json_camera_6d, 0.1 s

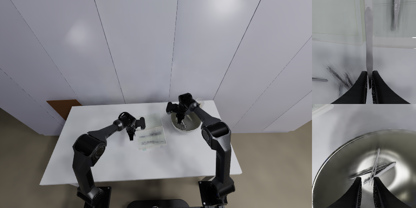R 159 96 944, -1 57 82, 27 -79 55, 14. L -163 178 928, -10 43 90, 13 90 -42, 5. Camera 913, -1 -62 -78
{"right": {"position": [0.159, 0.096, 0.944], "rotation": [-0.963, -0.230, 0.142, 0.270, -0.789, 0.551], "gripper": 0.014}, "left": {"position": [-0.163, 0.178, 0.928], "rotation": [0.986, -0.074, 0.149, 0.130, 0.900, -0.415], "gripper": 0.005}}

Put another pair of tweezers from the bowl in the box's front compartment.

{"right": {"position": [0.175, 0.097, 0.959], "rotation": [-0.935, -0.302, 0.188, 0.354, -0.751, 0.557], "gripper": 0.012}, "left": {"position": [-0.137, 0.180, 0.925], "rotation": [0.988, -0.083, 0.127, 0.125, 0.920, -0.371], "gripper": 0.000}}
